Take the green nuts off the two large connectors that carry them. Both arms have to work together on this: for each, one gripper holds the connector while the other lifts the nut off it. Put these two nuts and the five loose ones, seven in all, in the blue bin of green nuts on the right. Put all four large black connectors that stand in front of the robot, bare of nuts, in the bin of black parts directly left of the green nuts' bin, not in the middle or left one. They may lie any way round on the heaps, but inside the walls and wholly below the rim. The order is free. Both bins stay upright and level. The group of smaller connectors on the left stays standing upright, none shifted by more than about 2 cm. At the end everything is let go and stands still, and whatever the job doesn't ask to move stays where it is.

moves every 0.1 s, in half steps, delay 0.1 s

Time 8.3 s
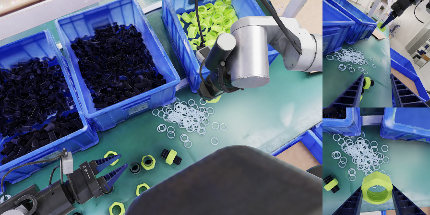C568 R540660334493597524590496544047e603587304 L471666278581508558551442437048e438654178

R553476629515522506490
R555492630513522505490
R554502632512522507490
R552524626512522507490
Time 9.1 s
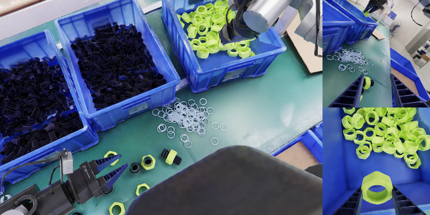C568 R559669385493590543598499518047e600596306 L471666278581508558551442437048e438654178

R524610576507516504490
R515616550505512503490
R512608539505512503490
R508578523502506501517
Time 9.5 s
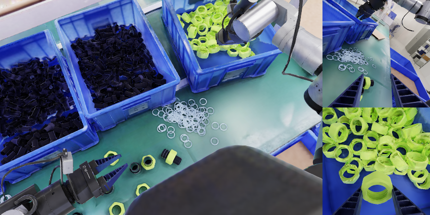C568 R562692398494587549600501509047e590609309 L471666278581508558551442437048e438654178

R505552512501502498517
R500518509502502501514
R499504502
R501496503
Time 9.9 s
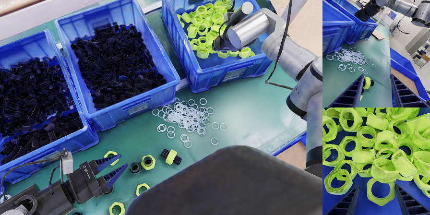C568 R562698399495587548600501508062e585614309 L471666278581508558551442437048e438654178

R501496503
R500496504
hold
hold
hold
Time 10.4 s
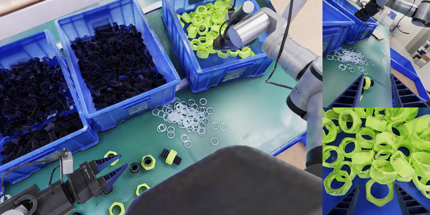C568 R563698399495587549600501508062e586613309 L471666278581508558551442437048e438654178

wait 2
R500468491500498500500
R500436484498496499500
R498404467498490496500
R491388451498484496500
